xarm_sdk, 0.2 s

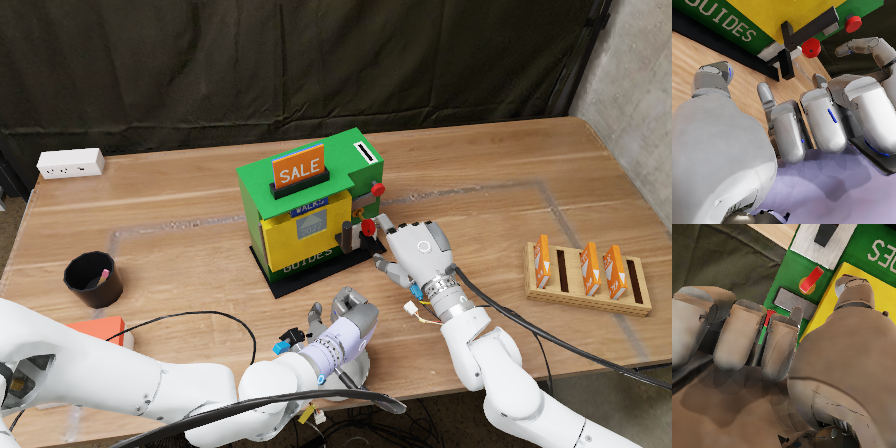R 570 -89 144, 70 11 -71, -71 18 -68, 43, tips -67 -133 232, -63 -188 233, -30 -142 132, -9 -145 129, 10 -152 121. L 492 22 96, 95 19 -27, 19 -98 0, 31, tips -56 152 216, -56 195 217, -24 157 120, -4 160 116, 15 165 107. Camera 35 94 876, 62 -11 -77, -18 -98 0
right.set_servo_cartesian([569.7, -88.7, 144.3, -136.1, 11.9, -92.8])
right.set_gripper_position(384)
right.move_thumb(-67.1, -133.4, 231.7)
right.move_index(-63.2, -188.1, 232.6)
right.move_middle(-30.1, -141.9, 132.1)
right.move_ring(-9.4, -144.7, 128.6)
right.move_little(9.5, -152.0, 120.9)
left.set_servo_cartesian([491.6, 22.1, 95.7, -179.5, -74.6, 10.7])
left.set_gripper_position(276)
left.move_thumb(-56.4, 152.5, 215.6)
left.move_index(-55.6, 194.5, 217.2)
left.move_middle(-24.5, 157.5, 119.7)
left.move_ring(-3.6, 159.5, 115.9)
left.move_little(15.3, 165.5, 107.4)

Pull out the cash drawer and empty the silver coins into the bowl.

right.set_servo_cartesian([564.0, -95.0, 137.0, -138.9, 20.8, -97.7])
right.set_gripper_position(371)
right.move_thumb(-67.2, -133.3, 231.7)
right.move_index(-63.0, -187.7, 232.6)
right.move_ring(-9.4, -144.7, 128.5)
left.set_servo_cartesian([491.6, 22.1, 95.8, -179.7, -74.6, 10.9])
left.set_gripper_position(270)
left.move_thumb(-56.5, 152.4, 215.6)
left.move_index(-55.7, 194.7, 217.2)
left.move_ring(-3.6, 159.5, 116.0)
